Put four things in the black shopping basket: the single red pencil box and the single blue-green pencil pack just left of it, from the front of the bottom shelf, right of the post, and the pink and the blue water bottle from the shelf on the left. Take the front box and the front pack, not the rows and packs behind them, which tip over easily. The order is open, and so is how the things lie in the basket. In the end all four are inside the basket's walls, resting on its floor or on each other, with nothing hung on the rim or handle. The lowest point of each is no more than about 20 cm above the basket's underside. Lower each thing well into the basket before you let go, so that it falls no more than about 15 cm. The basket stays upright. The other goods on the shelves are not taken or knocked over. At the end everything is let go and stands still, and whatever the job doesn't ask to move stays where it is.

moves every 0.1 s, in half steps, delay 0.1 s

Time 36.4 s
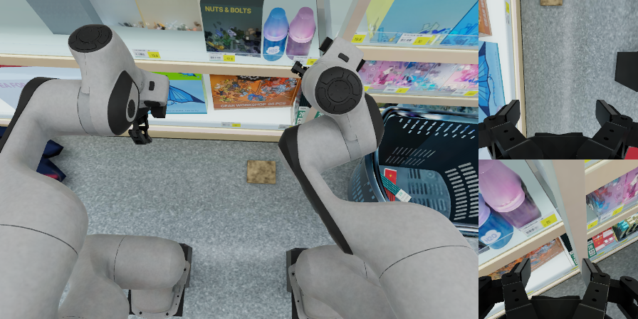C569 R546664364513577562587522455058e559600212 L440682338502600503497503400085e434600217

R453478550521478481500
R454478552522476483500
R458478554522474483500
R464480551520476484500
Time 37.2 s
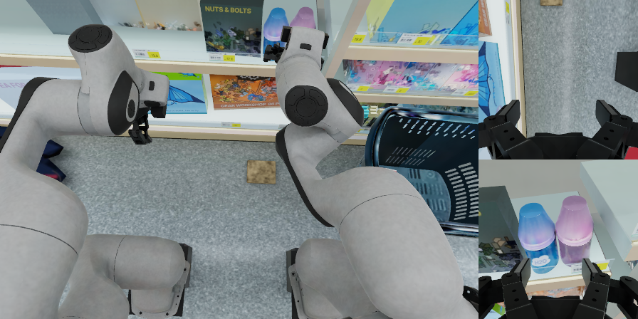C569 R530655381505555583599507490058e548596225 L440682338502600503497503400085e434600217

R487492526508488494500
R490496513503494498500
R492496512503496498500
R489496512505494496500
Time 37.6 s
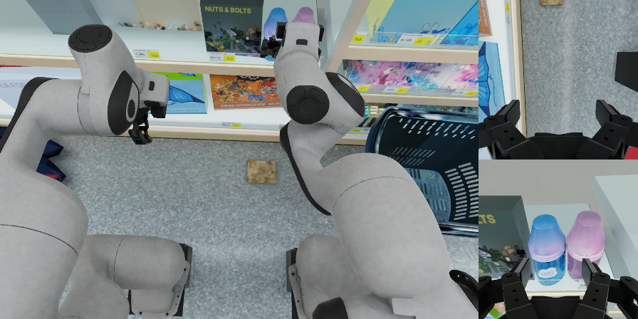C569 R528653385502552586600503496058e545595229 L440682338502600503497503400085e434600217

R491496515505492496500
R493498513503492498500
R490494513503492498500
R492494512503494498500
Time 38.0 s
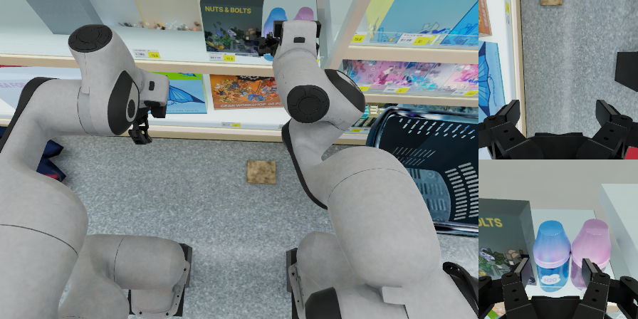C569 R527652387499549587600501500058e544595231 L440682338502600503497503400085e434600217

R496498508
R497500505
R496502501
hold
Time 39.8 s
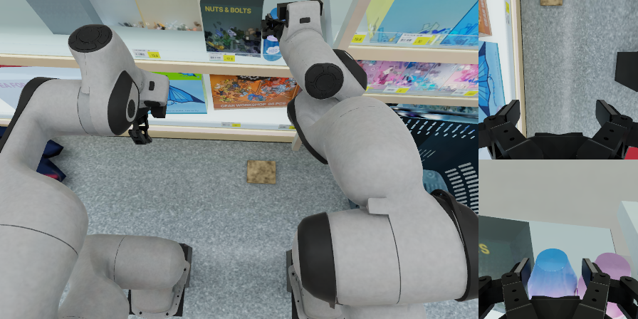C569 R526653404488544589599500514058e542594253 L440682338502600503497503400085e434600217

R497506522
R499506518
R498506517
R499502508
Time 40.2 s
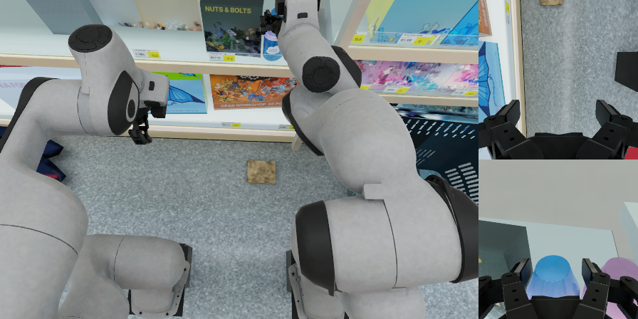C569 R526654408488544589599500513058e542594257 L440682338502600503497503400085e434600217

hold
R500502500500500500460
R500502500500500500460
R500502500499500498460
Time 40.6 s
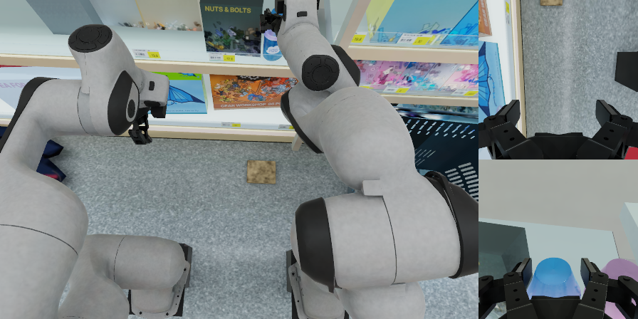C569 R526654409488544589599500514047e542594258 L440682338502600503497503400085e434600217

R500502500499500498460
R500502500500500500460
R500502500500500500460
R500488497500500500460
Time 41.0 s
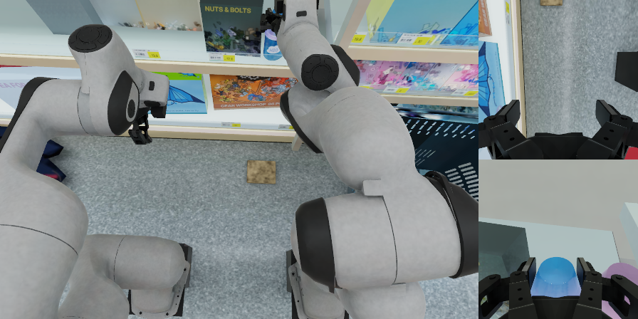C569 R526654409488544589599500514046e543594257 L440682338502600503497503400085e434600217

R500474497
R501452494
R501442492
R502448486
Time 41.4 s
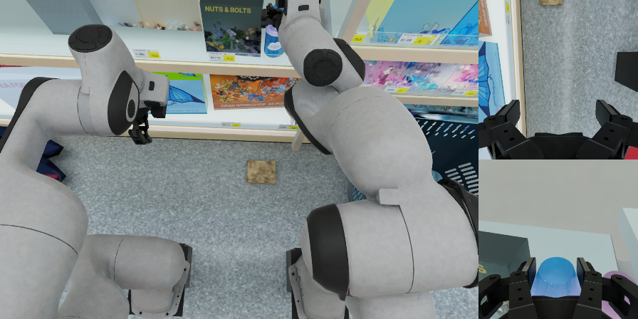C569 R526647408488544589599500514046e547593254 L440682338502600503497503400085e434600217

R502456483
R501476489
R501488494
R499494498
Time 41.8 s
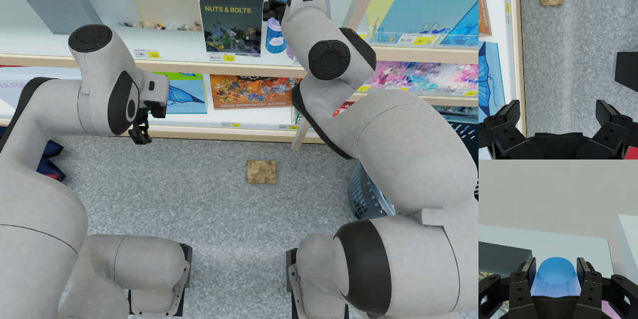C569 R526642405488545589599500513046e554592250 L440682338502600503497503400085e434600217

R500494500
R500492500
R500492500
R500494500
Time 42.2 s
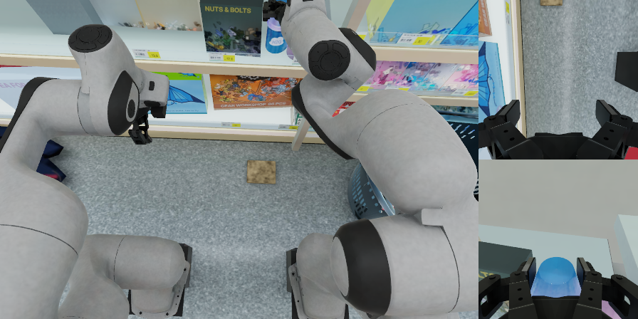C569 R526642406488544589599500514046e553592250 L440682338502600503497503400085e434600217

hold
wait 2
R506496469498508497490
R511496440493516495490
R510494436493518495490
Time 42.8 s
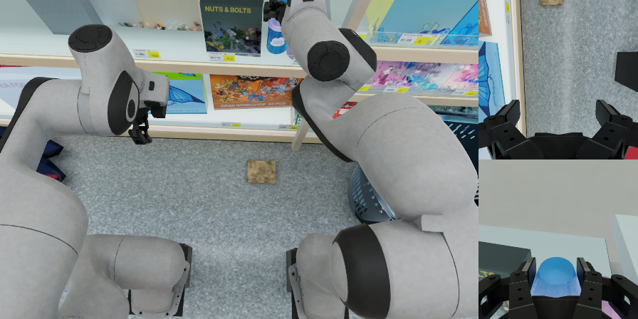C569 R528641400494546589600498508046e553592245 L440682338502600503497503400085e434600217

R510498439492516496490
R518508442490516497490
R518506432489516496490
R517504428489516496490
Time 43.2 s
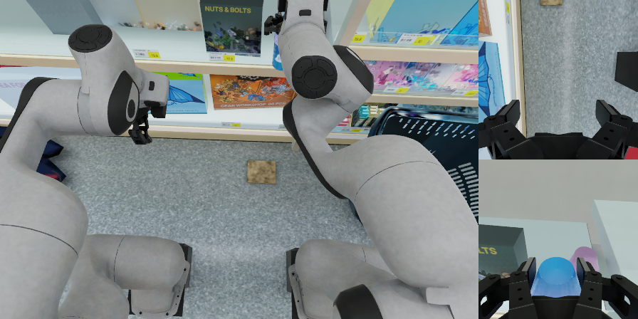C569 R530641390504550586600496498046e552594230 L440682338502600503497503400085e434600217

R523512433488516497490
R527518438488514497490
R530518438488512497490
R534518437486512498490
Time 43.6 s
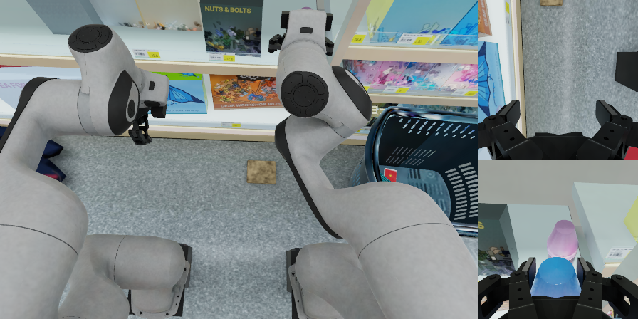C569 R536643376516556581599492486046e555599216 L440682338502600503497503400085e434600217

R536518443487512500490
R544520452487512500490
R553520461486512498490
R557520465484510500490
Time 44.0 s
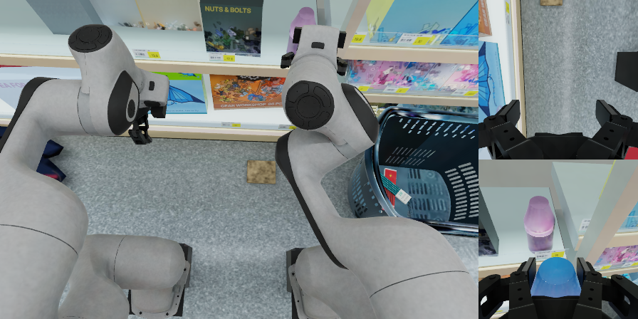C569 R545647365524563574597489477046e558603206 L440682338502600503497503400085e434600217

R556518471486508501490
R560520476487508500490
R562520482487508500490
R562520484489508499490
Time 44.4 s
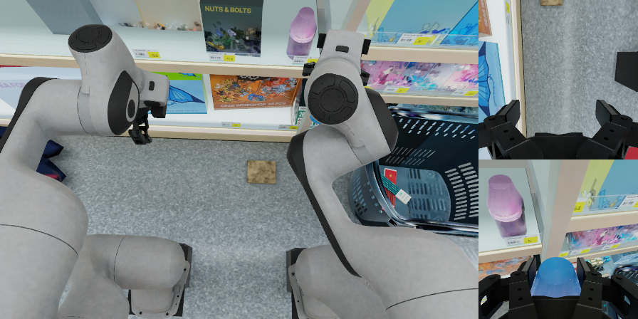C569 R560651359531570564594486470046e560605203 L440682338502600503497503400085e434600217

R563520486487508500490
R563520486490508500490
R564520487490508500490
R563522489490506500490
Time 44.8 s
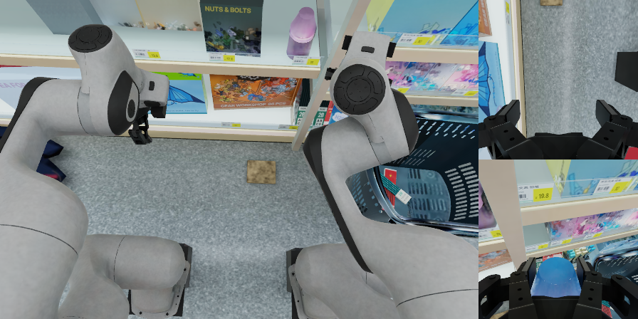C569 R572654357535574558592484465046e560605203 L440682338502600503497503400085e434600217

R563522489490506500490
R563520493490506500490
R565524492490506500490
R562524492491506502490
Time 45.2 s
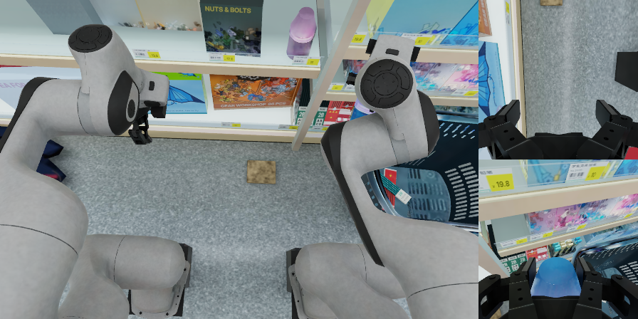C569 R587659354538578549590481460046e559604205 L440682338502600503497503400085e434600217

R562524492491506502490
R562524492491506502490
R562526492491506502490e511488520
R561528493493504501490
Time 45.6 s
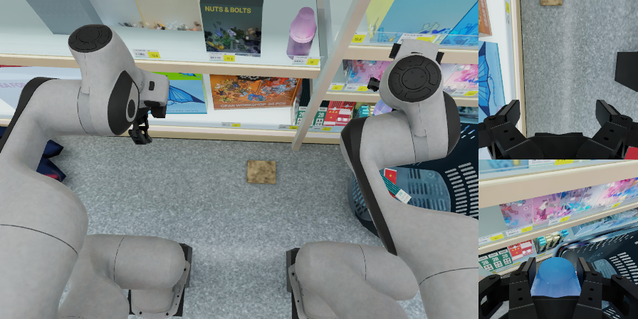C569 R601664351540581543588480456046e559602208 L440682338502600503497503400085e434600217

R559532491493504501490
R558532492494506502490
R559534491494506502490
R558536492494506502490
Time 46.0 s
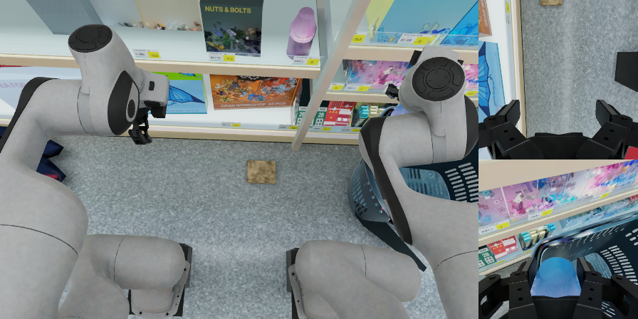C569 R613670349541583537586479453046e560600213 L440682338502600503497503400085e434600217

R555540492495506504490
R552542492495506504490
R552546492495506504490
R551546490495506504490
